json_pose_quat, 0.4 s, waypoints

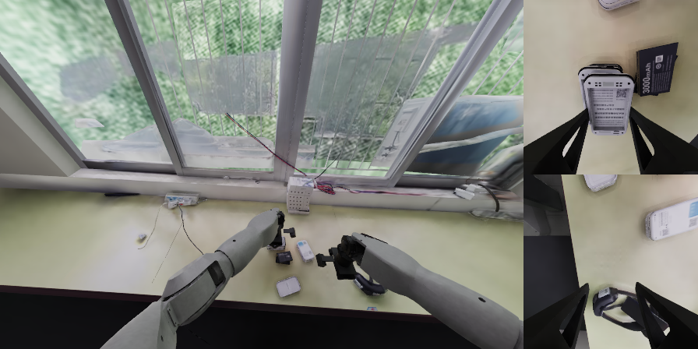R 449 -262 130, 0 0 -100, 100 0 0, 71. L 615 -3 55, -1 -1 -100, -100 1 0, 60. Base. Camera 156 59 905, 77 1 -64, 0 -100 0
{"right": {"position": [0.449, -0.262, 0.130], "rotation": [0.000, 0.707, 0.707, 0.003], "gripper": 0.071}, "left": {"position": [0.615, -0.003, 0.055], "rotation": [0.005, 0.703, -0.711, 0.001], "gripper": 0.060}, "base": [0.000, 0.000, 0.000]}

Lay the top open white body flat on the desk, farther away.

{"right": {"rotation": [-0.001, 0.707, 0.707, 0.003], "gripper": 0.072}, "left": {"position": [0.606, -0.003, 0.073], "rotation": [0.012, 0.697, -0.717, 0.001], "gripper": 0.049}}
